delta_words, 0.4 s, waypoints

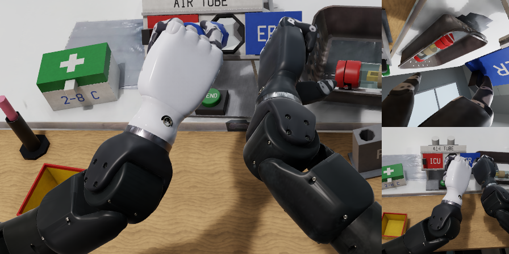R 49 568 557, 65 55 53, -48 -26 84, 89, tips 9 75 168, 8 174 172, -5 102 119, -25 104 120, -43 106 119. L -106 468 528, -16 26 95, 78 -56 28, 41, tips -17 83 166, -18 147 177, -2 100 118, 18 103 120, 36 106 119. Camera 693, -17 76 63, 98 22 0

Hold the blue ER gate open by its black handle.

R right 6 up 1 cw 1 open 4t500501500 L right 7 down 4 away 3 tipaway 1 cw 1 close 41t500500500i500500500
